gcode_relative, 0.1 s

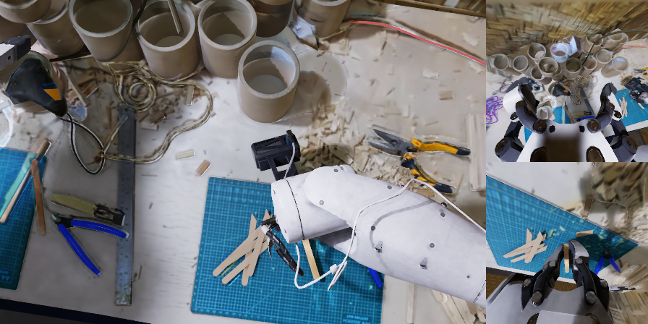R 317 -55 27, 3 1 -100, 39 -92 0, 8. L 458 346 369, 79 -22 -58, -26 -96 0, 120. Camera 217 25 952, 19 2 -98, 11 -99 0

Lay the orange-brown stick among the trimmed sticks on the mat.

T1 G91 G1 X0.1 Y1.3 Z-1.2 A0.0 B0.0 C0.0 S0.0
